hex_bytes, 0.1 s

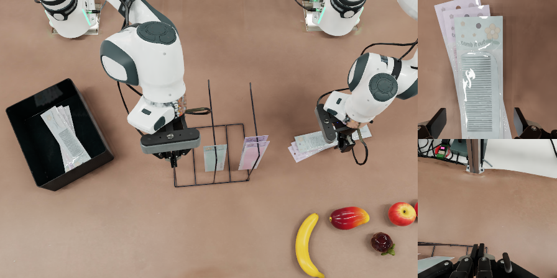R -97 770 216, 0 90 -44, -98 -9 -17, 5. L 420 1025 380, 0 100 1, -21 -1 98, 89. Camera 1052, -1 94 34, 100 1 0

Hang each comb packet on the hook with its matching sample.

800800800800800800FFF80A8037FE800800800000
